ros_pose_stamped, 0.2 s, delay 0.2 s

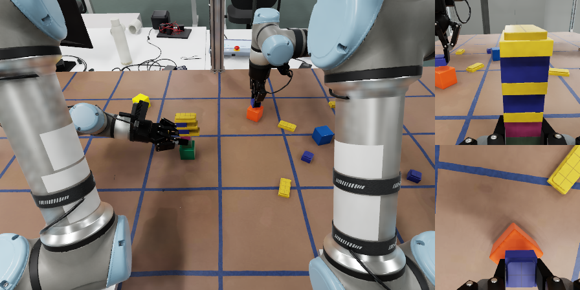R 657 -143 80, 0 0 -100, -99 -16 0, 32. L 460 110 81, 1 -97 -26, -100 -1 -1, 32. Camera -138 6 668, 69 0 -72, -1 -100 -1
right_pose: {position: {x: 0.6572, y: -0.1429, z: 0.0797}, orientation: {x: -0.762, y: 0.648, z: 0.001, w: 0.001}}
right_gripper: {position: 0.0316}
left_pose: {position: {x: 0.4599, y: 0.1100, z: 0.0806}, orientation: {x: 0.563, y: -0.560, z: 0.434, w: 0.425}}
left_gripper: {position: 0.0321}

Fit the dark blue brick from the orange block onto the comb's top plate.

right_pose: {position: {x: 0.5897, y: -0.0512, z: 0.1660}, orientation: {x: -0.742, y: 0.671, z: 0.001, w: 0.000}}
right_gripper: {position: 0.0002}
left_pose: {position: {x: 0.4599, y: 0.1101, z: 0.0806}, orientation: {x: 0.563, y: -0.560, z: 0.434, w: 0.425}}
left_gripper: {position: 0.0002}
